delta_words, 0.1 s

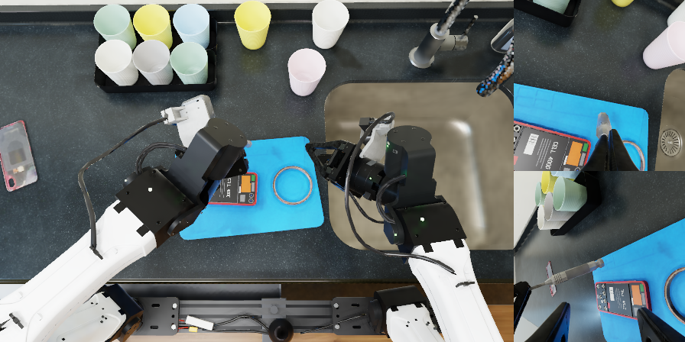R 94 698 220, -67 52 53, 56 82 -11, 44. L -62 686 242, 19 73 66, 93 -35 12, 3. Camera 887, -1 96 26, 100 1 0

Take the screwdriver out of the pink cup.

R left 22 up 6 away 4 tipnear 11 ccw 1 tipleft 7 close 1 L left 15 up 4 near 19 tipnear 1 tipright 5 close 3
